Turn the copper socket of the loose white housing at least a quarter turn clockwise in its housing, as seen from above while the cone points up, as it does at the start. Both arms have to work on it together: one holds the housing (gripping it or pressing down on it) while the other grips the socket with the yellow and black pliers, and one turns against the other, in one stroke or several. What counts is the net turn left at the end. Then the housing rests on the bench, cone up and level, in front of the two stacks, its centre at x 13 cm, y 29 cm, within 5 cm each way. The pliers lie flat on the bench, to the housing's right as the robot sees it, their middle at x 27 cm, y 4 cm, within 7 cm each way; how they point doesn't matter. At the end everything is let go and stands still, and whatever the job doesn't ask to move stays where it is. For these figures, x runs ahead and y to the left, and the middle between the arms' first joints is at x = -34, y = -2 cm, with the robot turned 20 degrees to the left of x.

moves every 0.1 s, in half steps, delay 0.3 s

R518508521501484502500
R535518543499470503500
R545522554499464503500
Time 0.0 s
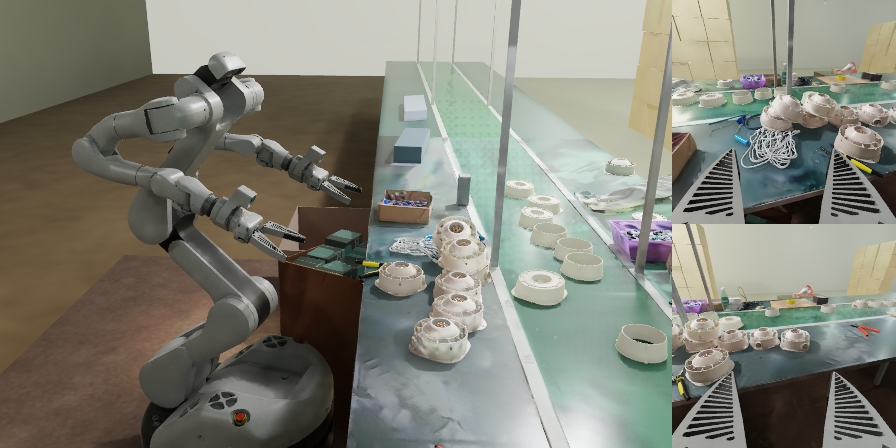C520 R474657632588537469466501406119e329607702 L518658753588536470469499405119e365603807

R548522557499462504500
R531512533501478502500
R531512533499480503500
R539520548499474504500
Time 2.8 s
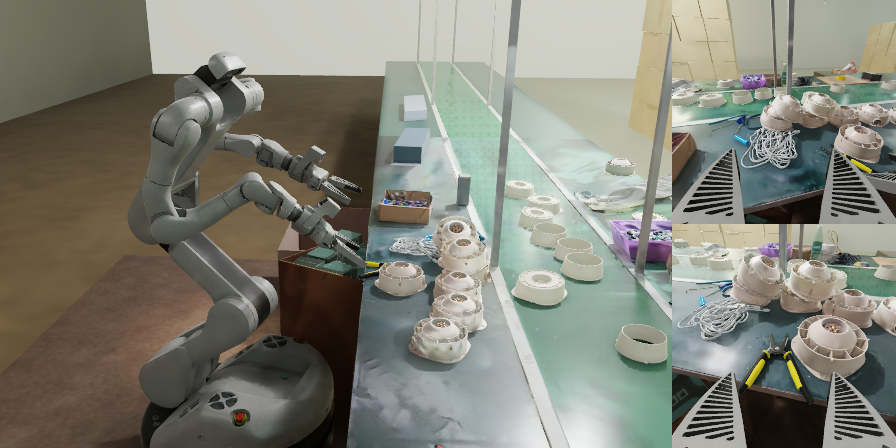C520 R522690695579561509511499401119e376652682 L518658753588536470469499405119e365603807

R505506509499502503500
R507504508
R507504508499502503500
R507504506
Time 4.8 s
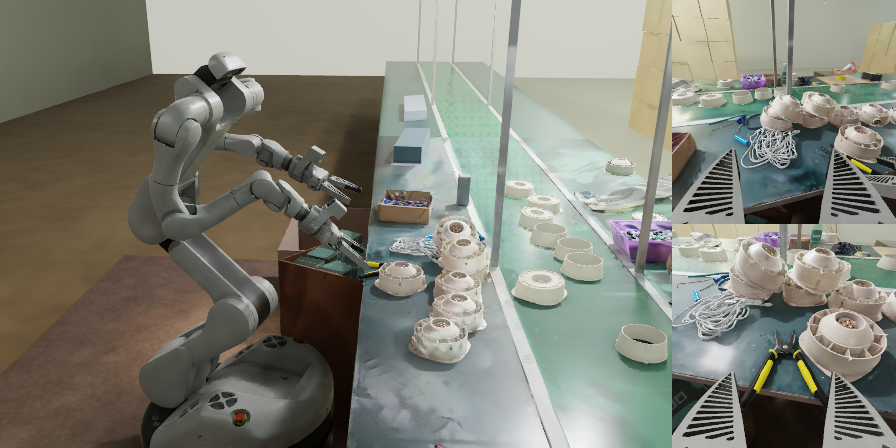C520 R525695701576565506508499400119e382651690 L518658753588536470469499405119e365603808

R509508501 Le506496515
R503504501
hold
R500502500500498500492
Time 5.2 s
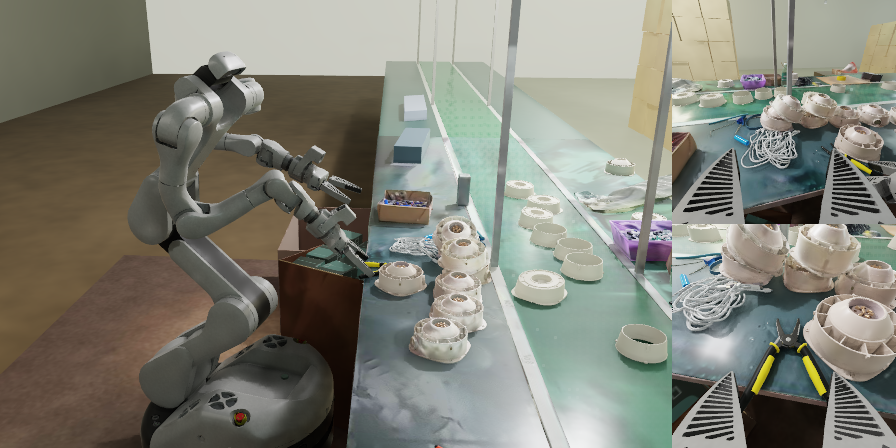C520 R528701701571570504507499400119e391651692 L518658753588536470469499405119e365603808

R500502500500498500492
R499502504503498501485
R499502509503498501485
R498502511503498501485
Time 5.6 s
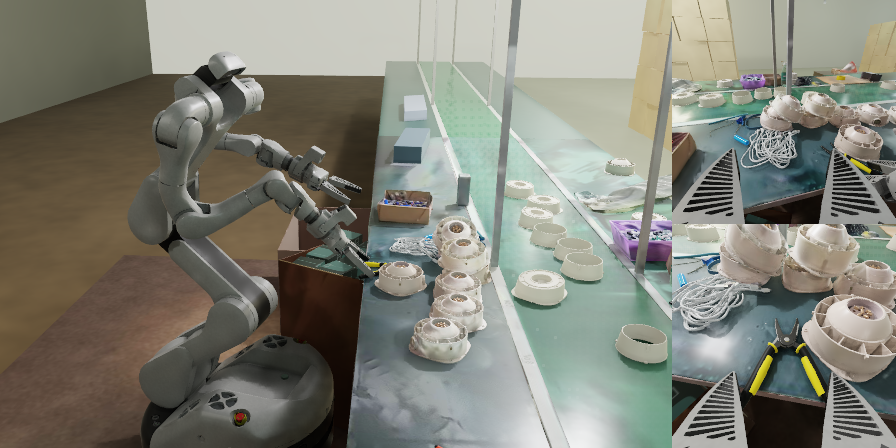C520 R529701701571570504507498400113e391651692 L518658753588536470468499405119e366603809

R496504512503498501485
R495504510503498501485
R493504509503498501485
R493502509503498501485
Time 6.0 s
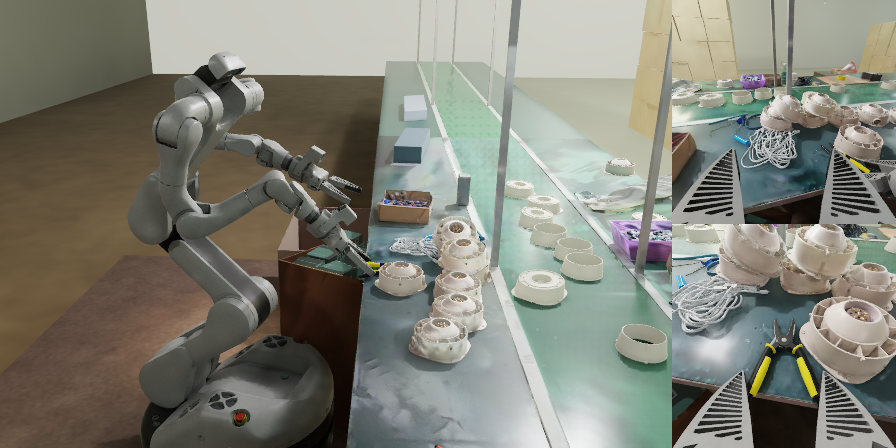C520 R529700700571570504507498400091e391651692 L518658753588536470469499405119e366603809

R494502507501498502485
R493502505501498504485
R495504504501500502485
R497504503501500502485
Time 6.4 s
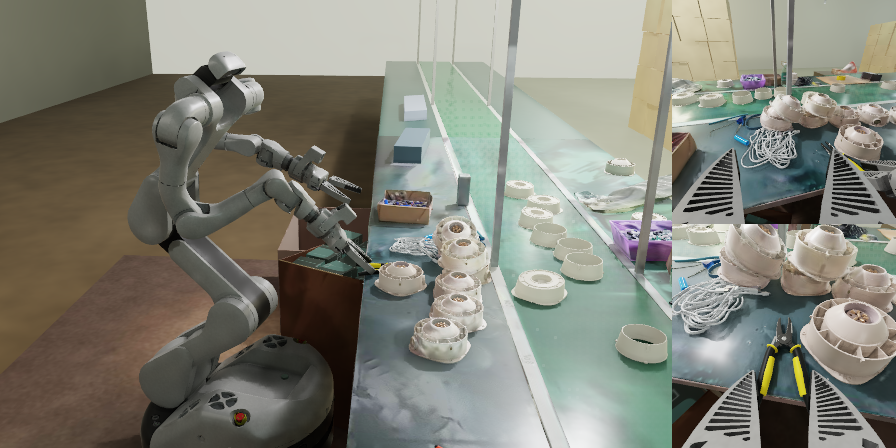C520 R529700700572570504507499400067e391651692 L518658753588536470469499405119e366603809

R496504501501500502485
R496504501501500502485
R496504501501500502492
R498504501500500500492
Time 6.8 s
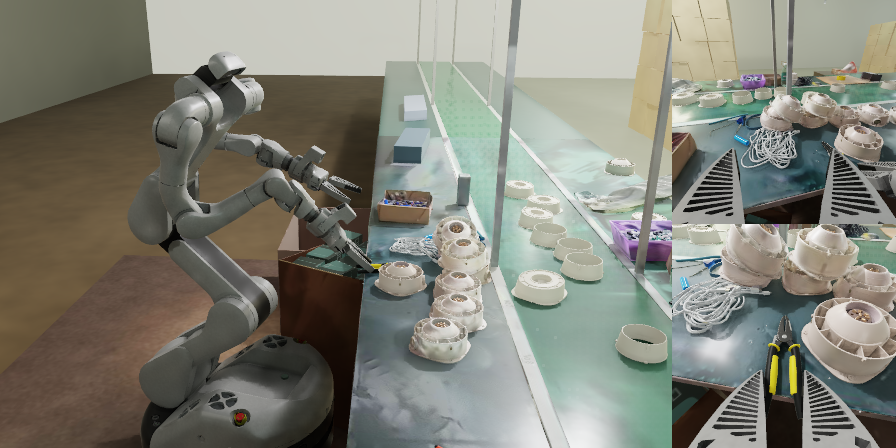C520 R529699701571570504507499400049e391651692 L518658753588536470469499405119e366603809

R498472501505502490492 L503502490507508495500
R498442501510506479490 L507504478516518490500
R502440499510508479490 L506502476514518491500
R501450497516510479490 L507502472515520488500
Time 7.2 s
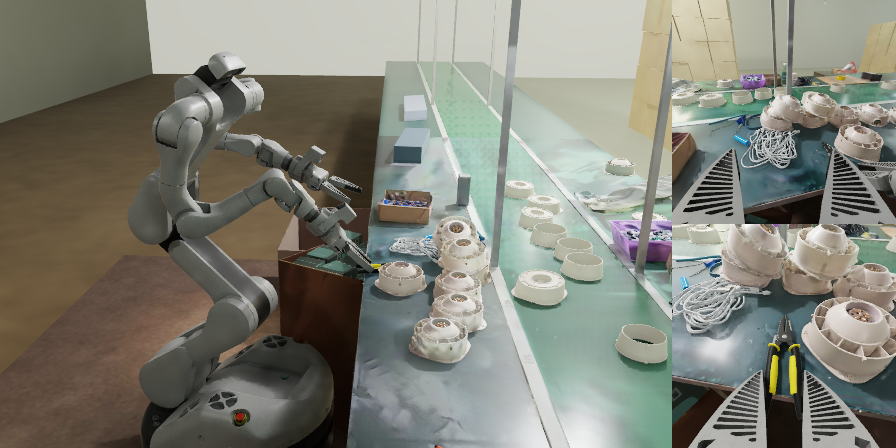C520 R528699701572570505507499400049e390651693 L518658753588536470468500405119e366603810

R503446497522512473490 L510504469520524484500
R501448497525512474490 L510504464521526482493
R497454499527510475490 L510504462521526482493
R499456496530508476490 L510504462521526482494
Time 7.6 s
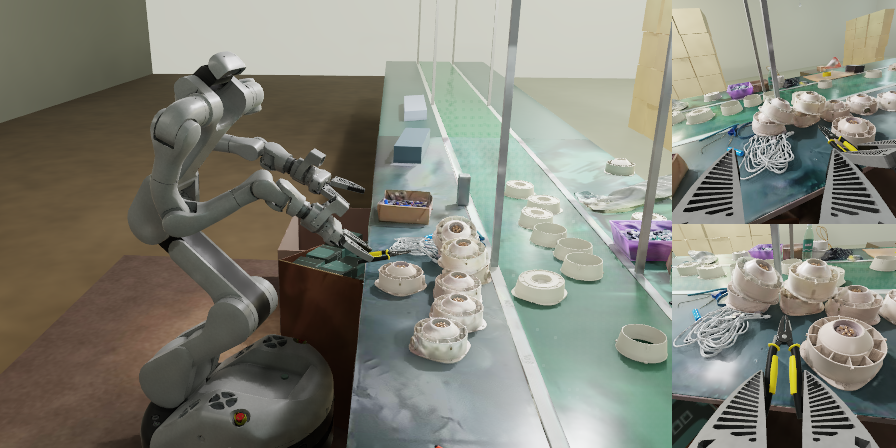C520 R528688701581558506502508400049e380649694 L519659749587533462456514411119e371605816

R498460494530506478490 L510504462520526480500
R498464494532504482490 L510504462520526478500
R500466494532502484490 L510504464520526478500
R502468493535502485490 L510504464518526479495
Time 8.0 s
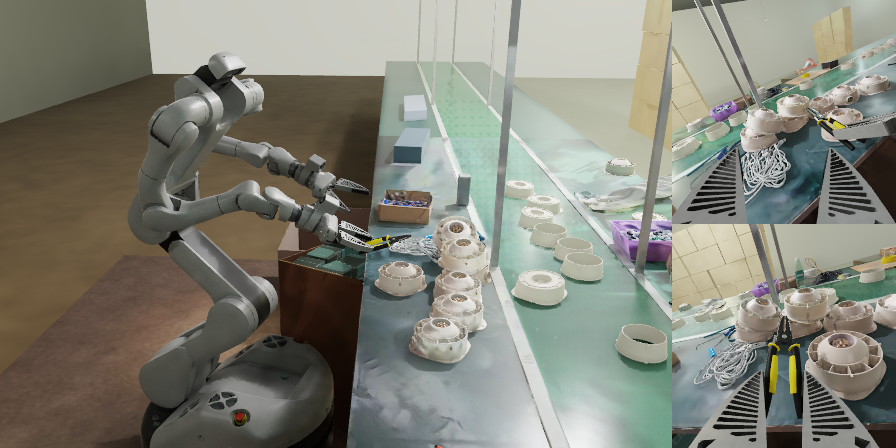C520 R528680701590542511499528404049e368645696 L521661742583529452445533424110e379609823

R502470493536502487490 L510504462518526479495
R499472492535500491490 L510506462520526478494
R501474491536498493490 L512504464519524476500
R502478493537494495490 L512504464516524475500
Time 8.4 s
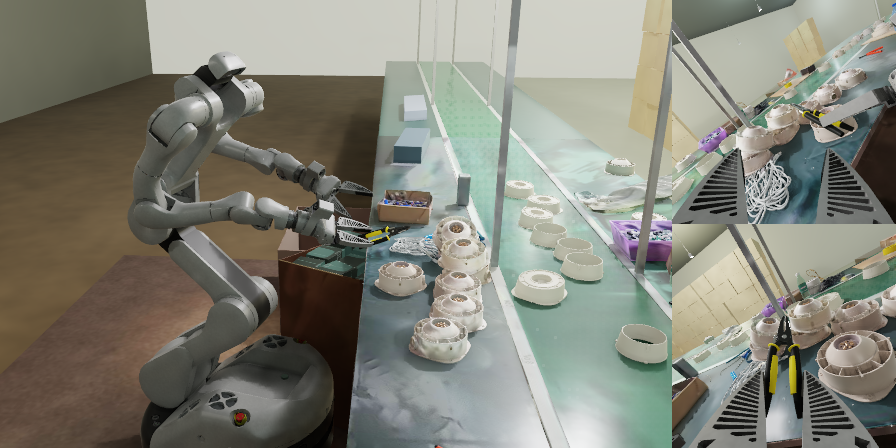C520 R528674701594529520503551414048e365643698 L523662736577524441439551440105e388613828

R502482493535494498490 L512504464516524475500
R502480495534494500490 L510504464516524473494
R502480495535492502490e523518477 L512502464514522474494
R504482494535492502490e527522469 L510504462514522474495
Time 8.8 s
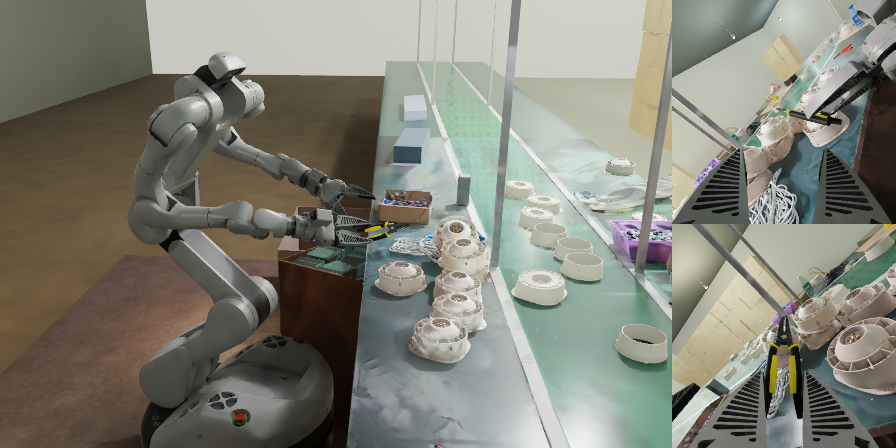C520 R527671700594519529507571430048e368644699 L525664729570520431440568458101e399616832

R503490490532492505490 L512502462513524472500
R502490493532490507490 L512504462513524472500
R502486495533490509490 L512504464512522470500
R505488496531490510490e545520471 L512502464511522471494
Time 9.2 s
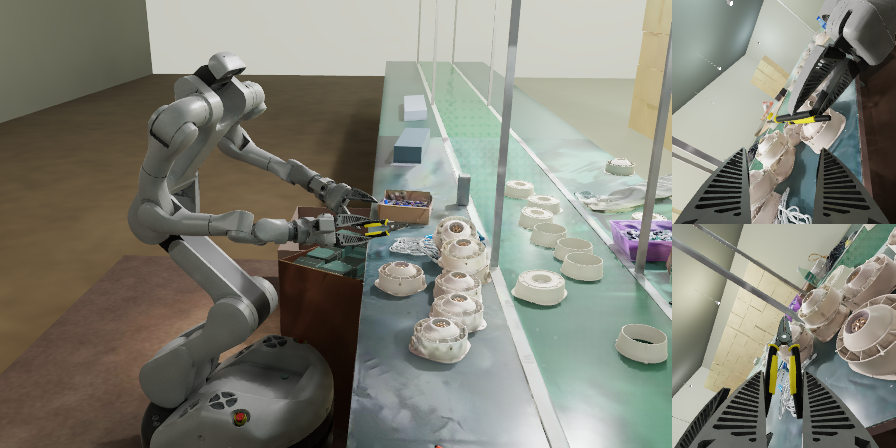C520 R527668699591513538508587452048e374647696 L527665722562515423449582475093e410620835

R506488498531488510490e541520461 L512504464511522471494
R503498490526488512490 L513502465509518471494
R504496492521490511490 L511500471506516475500
R505490496518494508490 L511500477505512479500
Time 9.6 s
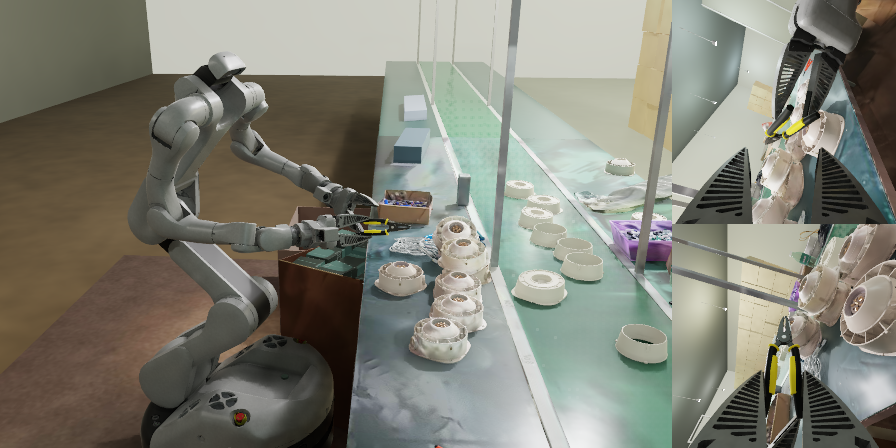C520 R527666699587508548504597475048e382650693 L529667715551510415464593489088e423623835

R506490498510498505490e493510464 L508500486505506490500
R506494498508498504490e481512454 L504500488502506493500
R502510487505498507490 L502502487503508490500
R503504490507496508490 L503502486502508489500
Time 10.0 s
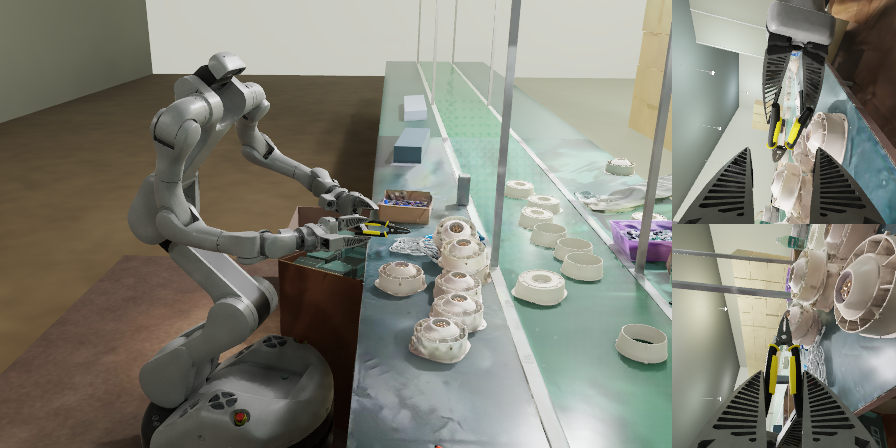C520 R526666699583507555498600490048e390652688 L531667710544506411479598496084e432626833

R504496492508496505490 L503500486502506489500
R504496494508498505490e493506464 L504502488503506490500
R502496495508498505490e487506460 L504502488503506490500
R502506489 L503502490502504493500
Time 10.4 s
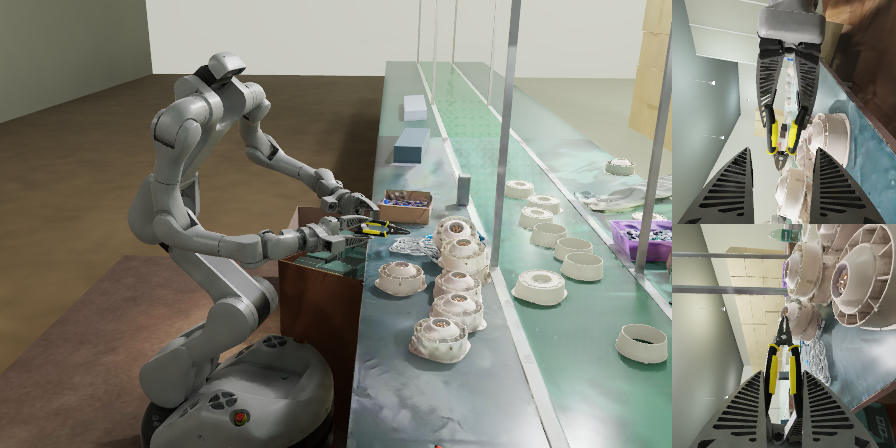C520 R526666698581508558493600496048e389654682 L531668708540505409485599499084e436627832

R504502492 L502500493
R505496496 L499500496
R505496496
R507496495
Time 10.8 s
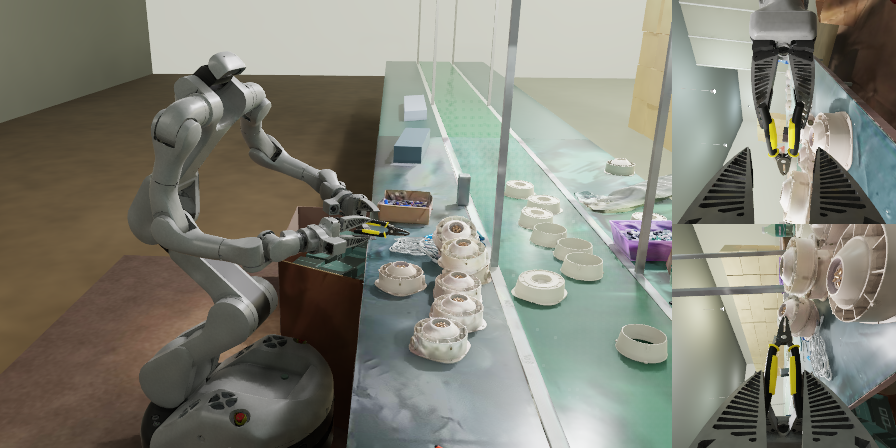C520 R526666698580508560490600500048e388655677 L532668707538504408490600500084e439627832

R505496496
hold
hold
hold
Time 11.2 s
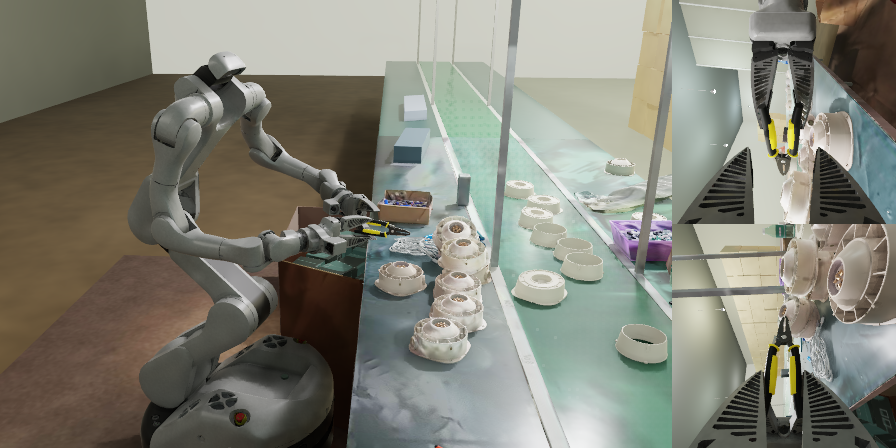C520 R527666698580508559490600500048e388655677 L532668707538504408490600500084e439628831

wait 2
L508498480501502502500
L512496464501504504500
L517490466499502504500
L518494474499500503491
L518498480500498500491
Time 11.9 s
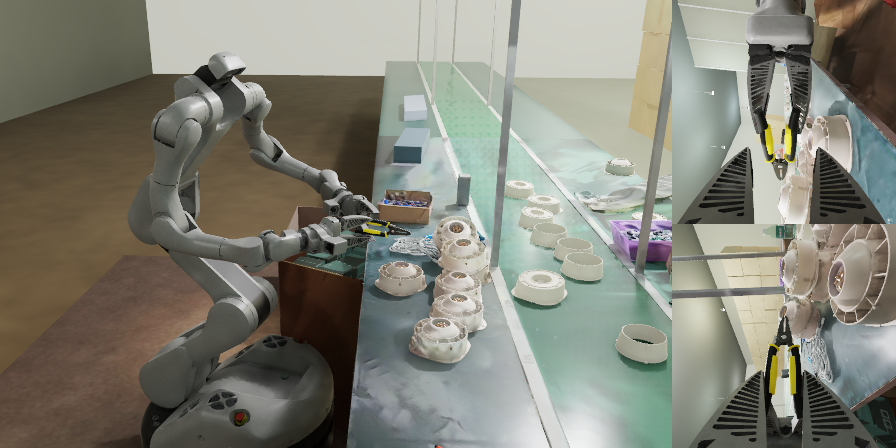C520 R527666698580507559491600500048e388655677 L531668704536505407489599501084e440628831

L518498485
L515500488
L512500491
L512500493
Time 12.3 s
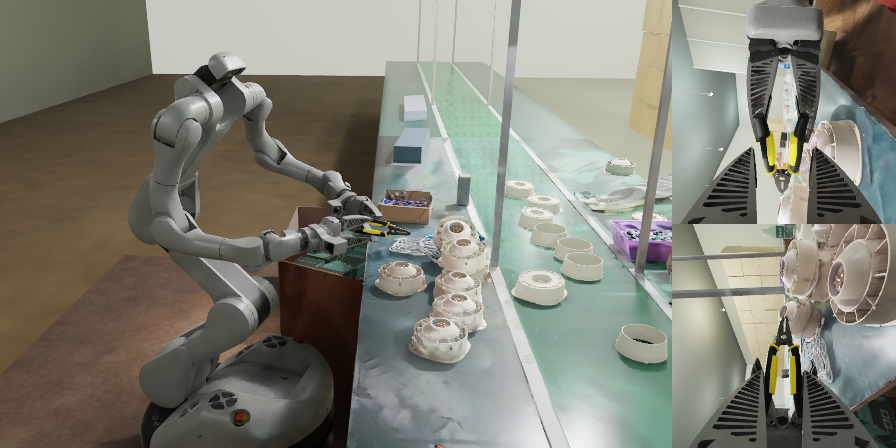C520 R527666698580507559491600500048e388655677 L533668698535506406487599501074e444630828

L512502493
L512502493
L511502496
L509502497
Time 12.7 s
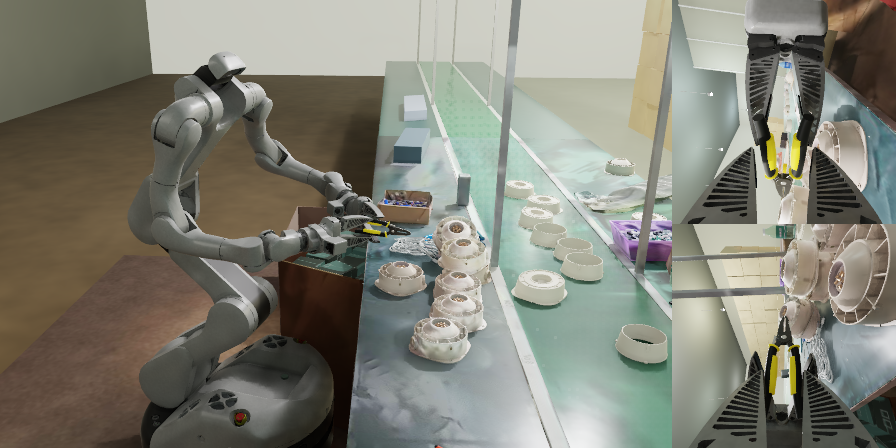C520 R527666698580507559491600500048e388655677 L534667695535505406488599501074e445632827

L508504499
L509504501
L508502504500498500460
L508502504500498500460
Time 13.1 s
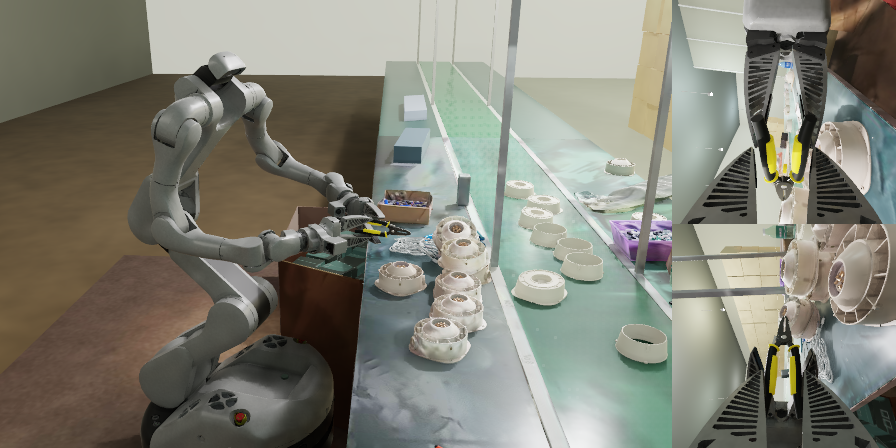C520 R527666698580507559491600500048e388655677 L535667694535505406488599501074e446632826

L506502504500498500460
L506502504500498500460
L506502504500498500460
L505502502
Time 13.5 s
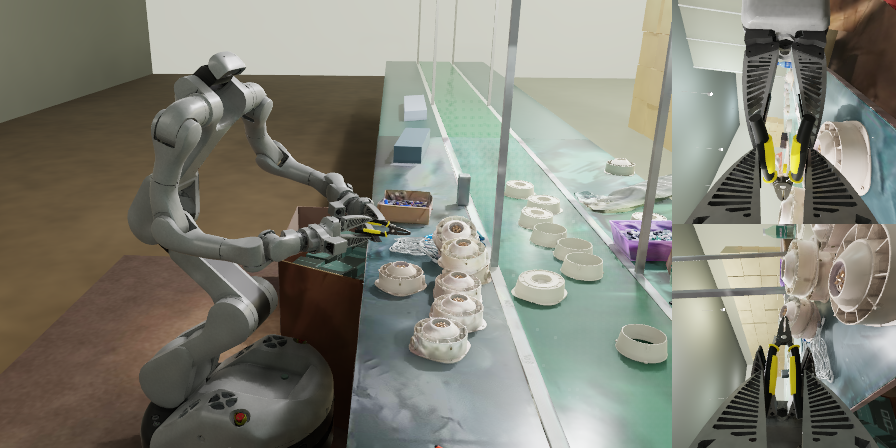C520 R527666698580507559491600500048e388655677 L535667694535505406488599501061e446633826

L505500502
L505500502
L505500502
L505500502
L505500502
L505500502
L505500502
L505500502
L505500502
L505500502
L505500502
L505500502
R498500501500500500537 L505500502
R498500501500500500537 L505500502
R498502501500500500525
R498502501500500500505
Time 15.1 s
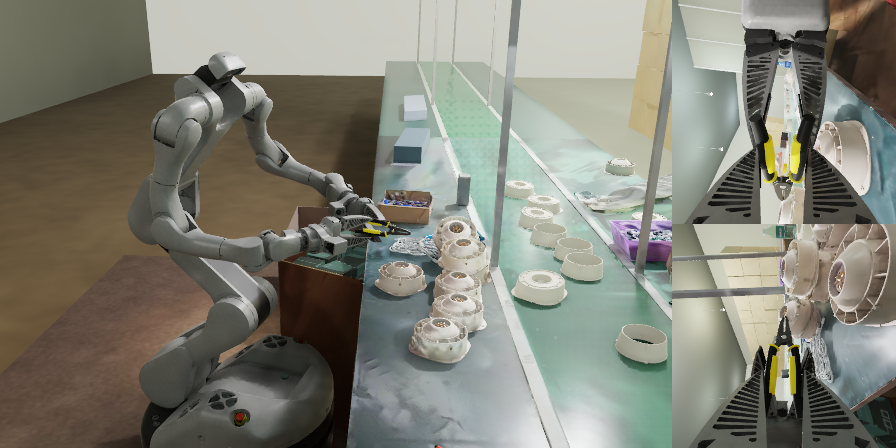C520 R527666698580507559491600500054e388655677 L535668694536505407488599501061e446633826

R500504500
R500504500
hold
R500504470497502499500
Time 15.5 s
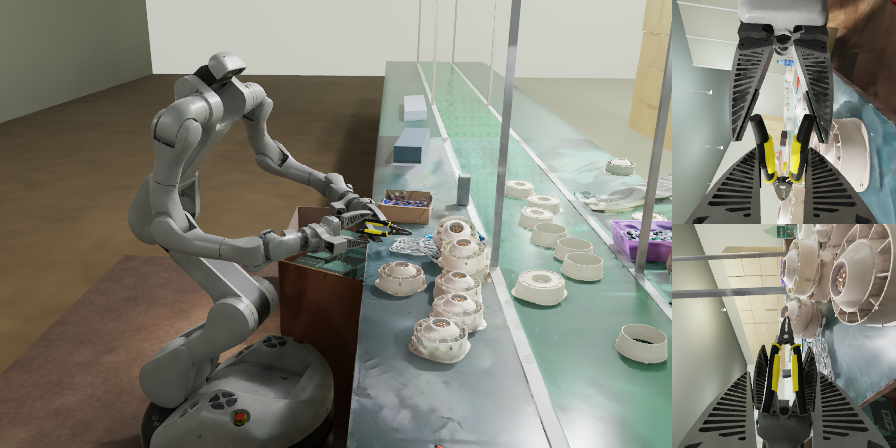C520 R527665698580507559491600500083e388655677 L536668694536506407488599501061e446633826

R501504440493504498500
R502502442493502498500
R505498468485508493500e476500481 L512492509499500515490
R508500482472514489500e457494509 L527486516496500529490
R506504487467518491500 L535484519496500531490
R505502492469518490500 L535488521499498532490
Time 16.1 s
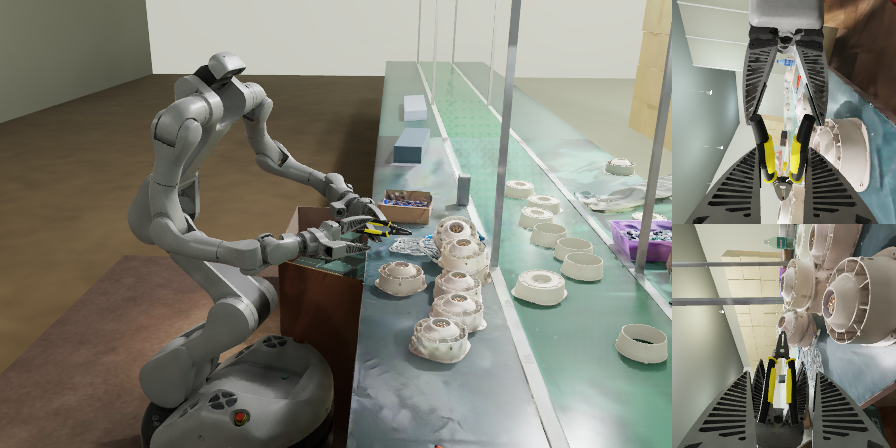C520 R527667689582509556492600496083e388655674 L537668695536506407485599501061e446632826

R504500494469518492500 L533486520499498532490
R502502493468518495500 L534490517499496532490
R504502492468518495500 L533490515499494532490
R504502492468516495500 L531492514499494532490
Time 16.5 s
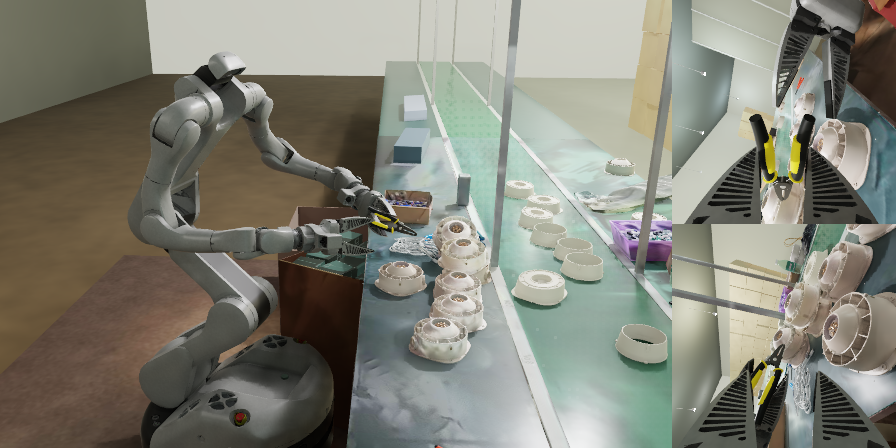C520 R529668686589515544497596473083e379653678 L542664698534512407462592498061e450629827

R503502490467516497500 L525494510499494532490
R505502490466516500500 L524494506499494532490
R506502487467516502500 L517496500499494532490
R510502486467516502500 L515496499499492532490
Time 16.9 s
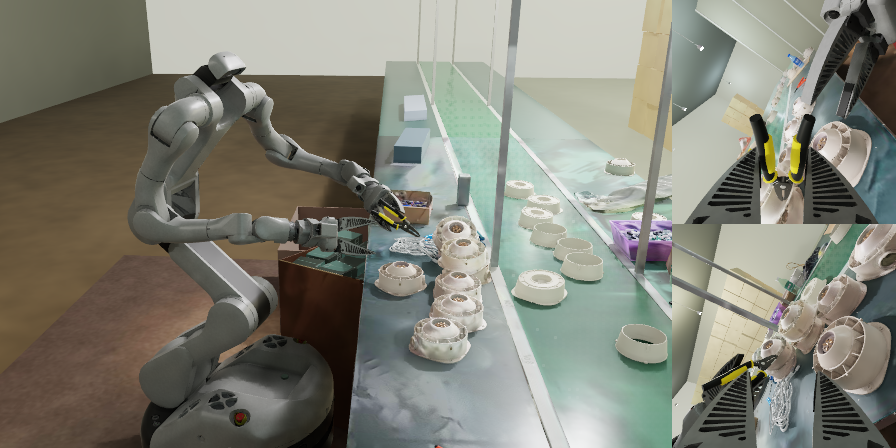C520 R530669685593521528496587450083e371650684 L547662701533519408441580495061e454626829

R515504484465514502500 L510498498500492534490
R519504482465514504500 L509500497500492534490
R531500480466512506506 L509500497502490533490
R538498482466512506506 L509498497501490532490
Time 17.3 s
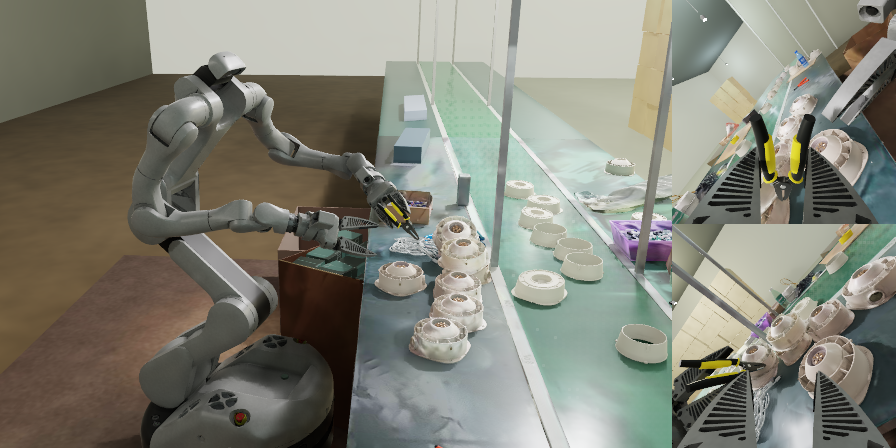C520 R531671684595528512488571430083e368648688 L550660701532525409423564491061e456624829

R543502484465512509508 L507500495499490532490
R545504483466512512506 L508500497500488534490
R543504484467510514507 L508498497502488533490
R541504485467508514505 L507498495501488532490
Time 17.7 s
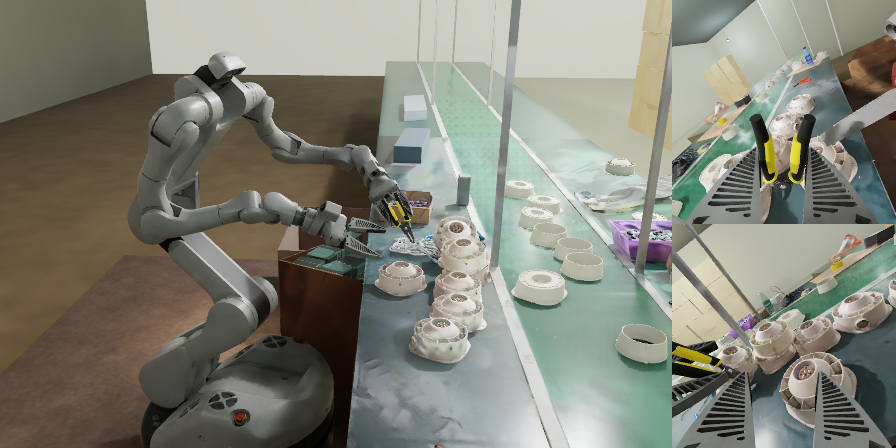C520 R537673681594534495478550416088e372649689 L551660700531532410411543485061e458623829

R533514486468508516505 L507498495500488530490
R526518488471508515500 L505500496500488528490
R519512493482506509500 L506498498501492519490
R513510495488504507500 L504500501500494513490
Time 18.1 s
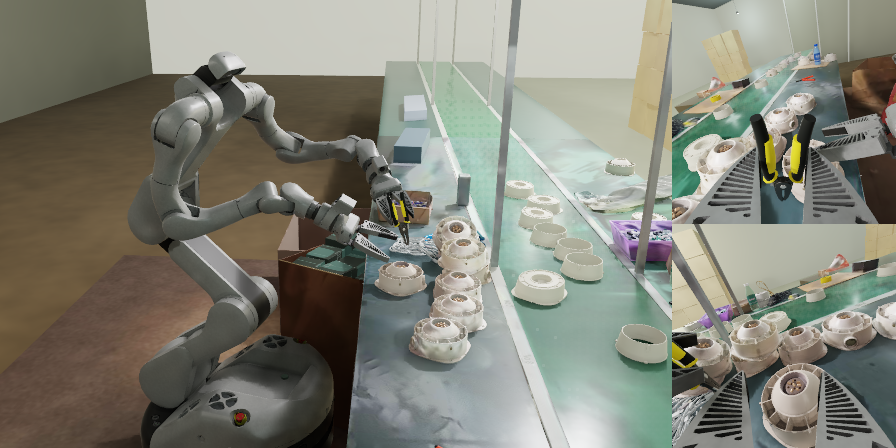C520 R544675677589541479467525409095e384651691 L552660699529539413405521478061e461623828

R509514495488502509500 L504500499500494511490
R508514497490502508500 L504502499500494511490
R506510498493502505500 L502500499501496508490
R506508498493502505500 L502500499501496508490
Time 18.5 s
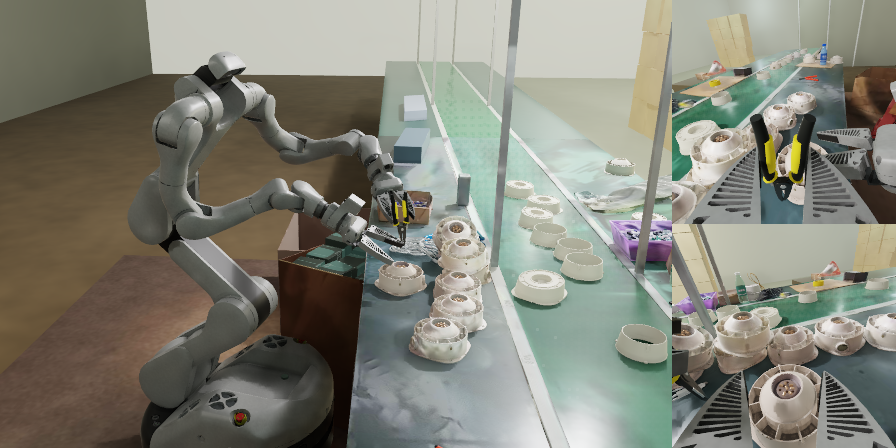C520 R547679676585544470462510408097e391651692 L552659698528543414404508473061e464623826

R505508496493502505500 L502502499501496508490
R506508498493500505500 L503502501500496506490
R504508499493500505500 L502502499500498506490
R504504499
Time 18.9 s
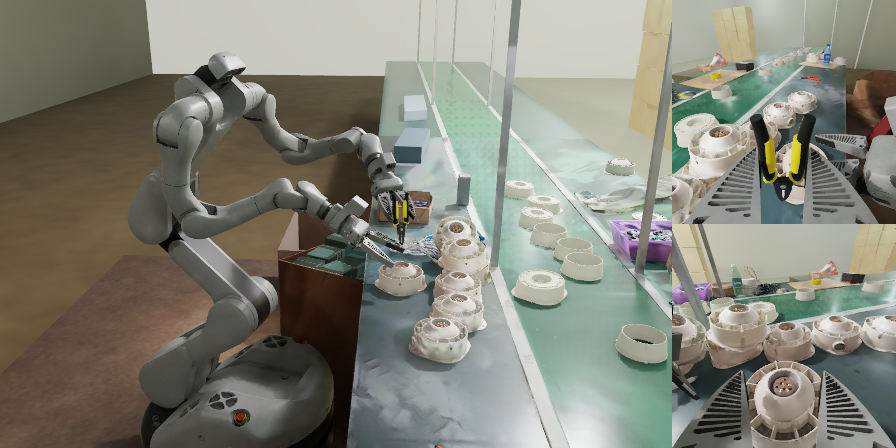C520 R548682675582546467461504408097e394651693 L552659698528545415405502470061e465624825

Re506496511
Re503496509 L496506499
L496506501
R497504497 L498506501
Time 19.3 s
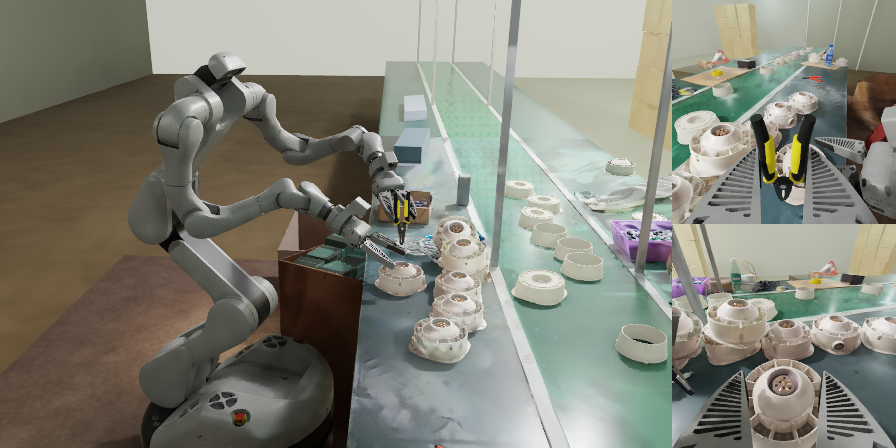C520 R549683675582546465461500408097e396651693 L553658698528545415405500469061e466624824

R497504497 L498504501
hold
hold
hold
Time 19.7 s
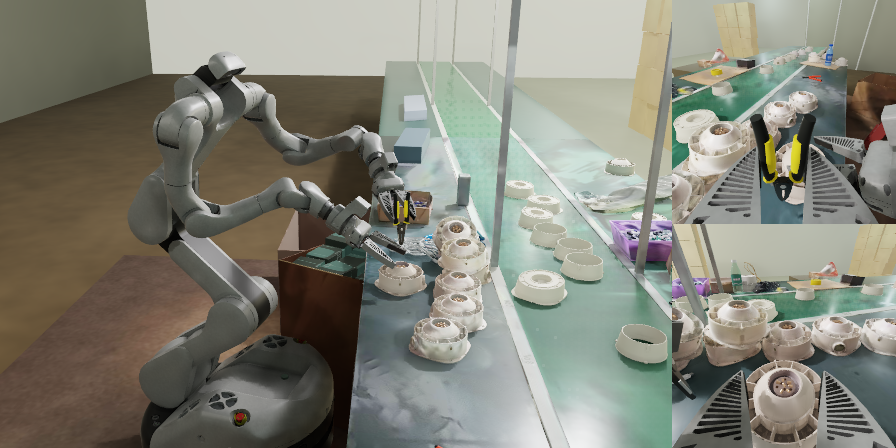C520 R549683675581546465461500408097e396651694 L553659698528546415405499469061e466624824

hold
R509506497 L500500500500500500514
R518514491
R521518492 L500500500500500500506
R516516496
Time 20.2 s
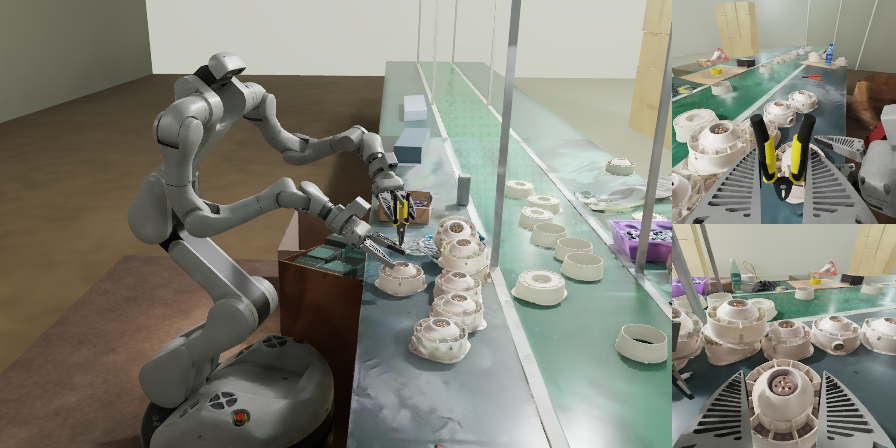C520 R548683675581547465461500408097e396651694 L553659698527546415405499469061e466624824

R511512500
R506510500 L500500500500500500505
R504510501 L500500500500500500505
R504510501
